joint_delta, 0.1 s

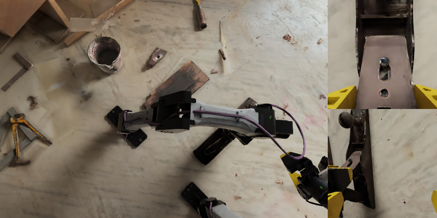R joints -30 96 84 -79 -34 -23, 300 -296 169, 25 50 -83, -5 -85 -53, 94. L joints -50 126 114 -74 -6 -47, 295 -99 94, 11 2 -99, -4 -100 -2, 59. Camera 36 35 820, 16 16 -97, 71 -71 0

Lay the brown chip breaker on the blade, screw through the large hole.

R500500500500500500501 L498493483513497497482
